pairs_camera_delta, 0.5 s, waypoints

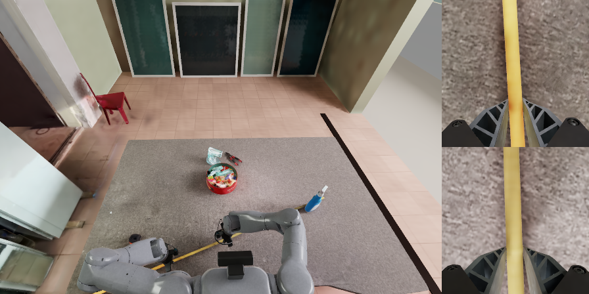R 14 583 1249, -22 71 67, -34 -70 63, 15. L -285 667 1163, 19 64 75, 33 68 -66, 14. Camera 1326, 1 -69 -72

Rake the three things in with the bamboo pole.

R: position x=+1 y=+18 z=-16 rotation rx=-1.0 ry=+1.9 rz=+1.9 grip=-15 | L: position x=-7 y=-1 z=+0 rotation rx=+0.6 ry=+1.7 rz=+2.4 grip=-14
